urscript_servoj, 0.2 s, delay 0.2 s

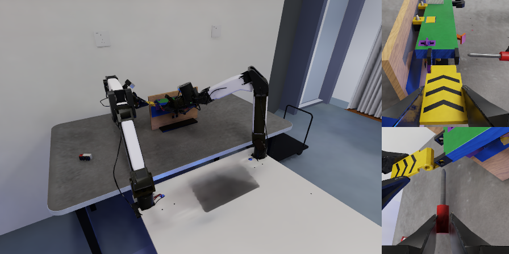R joints 47 94 66 6 10 61, 375 45 198, 74 53 -42, 3 -64 -77, 10. L joints -4 129 130 -76 63 78, 463 117 213, 4 -89 -45, -100 -2 -4, 34. Camera -577 430 666, 75 -43 -49, -50 -87 0
servoj([0.8253, 1.6398, 1.1440, 0.1125, 0.1810, 1.0702]) # right
rq_move(225) # right
servoj([-0.0721, 2.2601, 2.2758, -1.3223, 1.0986, 1.3634]) # left
rq_move(158) # left

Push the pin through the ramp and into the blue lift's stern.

servoj([0.8257, 1.6398, 1.1440, 0.1125, 0.1810, 1.0693]) # right
rq_move(255) # right
servoj([-0.0895, 2.2544, 2.2654, -1.2868, 1.0858, 1.3335]) # left
rq_move(255) # left
